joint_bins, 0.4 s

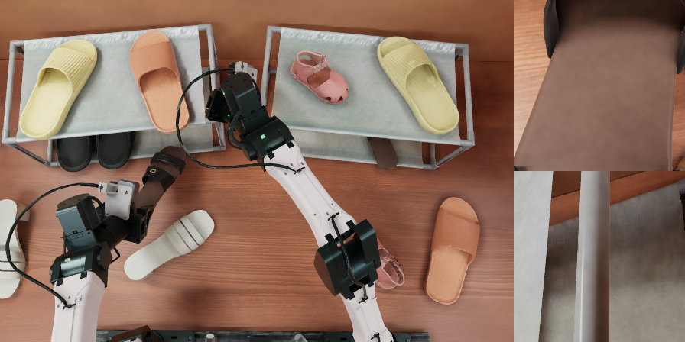R joints 32 135 124 -24 -4 42, 554 103 195, 66 49 -57, 9 -80 -59, 12. L joints 17 71 41 -27 22 21, 308 278 119, 59 -22 -78, -21 -97 11, 50. Camera 152 6 969, 28 0 -96, 1 -100 0

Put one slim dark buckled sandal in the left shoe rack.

128 128 128 128 128 128 0 86 151 138 142 77 76 80
